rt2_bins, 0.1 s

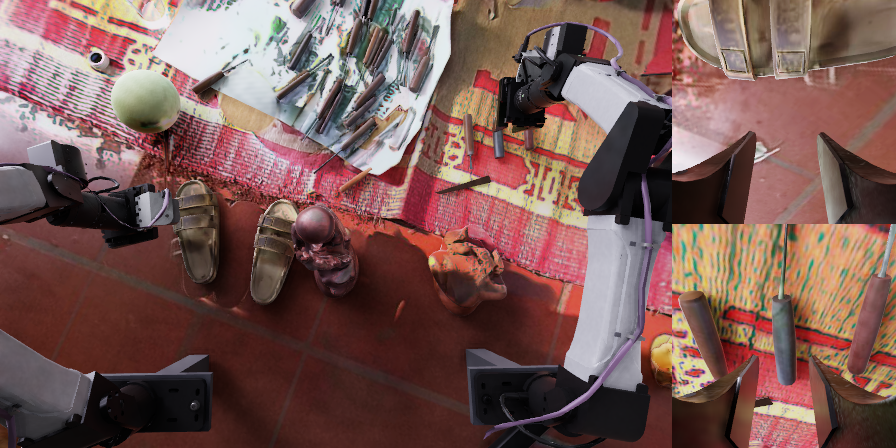R 519 -391 51, 23 0 -97, -5 -100 -1, 41. L 295 387 109, 5 -33 -94, -99 -13 -1, 50. Camera 177 12 835, 15 -1 -99, -2 -100 1

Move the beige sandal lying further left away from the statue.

0 126 136 135 129 129 122 131 128 128 128 128 128 128 110
